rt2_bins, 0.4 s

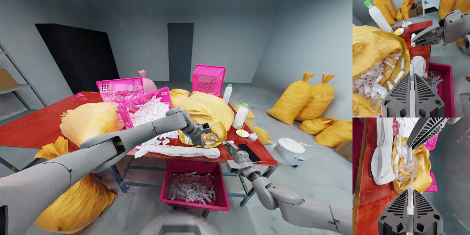R 555 -323 105, 98 12 -14, 14 1 99, 17. L 550 -164 113, 31 -49 -81, -95 -14 -27, 13. Base. Camera 46 24 659, 83 0 -55, 0 -100 0

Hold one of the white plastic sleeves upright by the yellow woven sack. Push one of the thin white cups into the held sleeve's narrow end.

0 123 131 123 128 117 130 247 124 79 126 129 126 123 243 128 128 128
